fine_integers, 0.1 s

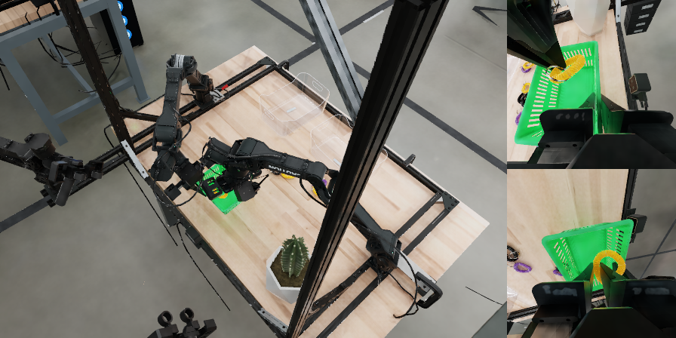R -238 5 162, -14 30 -94, -98 8 17, 9. L -291 53 129, 18 -63 -75, -98 -2 -22, 4. Camera -596 -547 1223, 37 43 -83, 76 -65 0
-23802,533,16155,-20061,22326,4943,910,-29144,5258,12879,18319,-19451,8924,446

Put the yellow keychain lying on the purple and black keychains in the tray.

-23615,397,12981,-20696,21773,3935,0,-29149,5259,12881,18313,-19456,8924,0
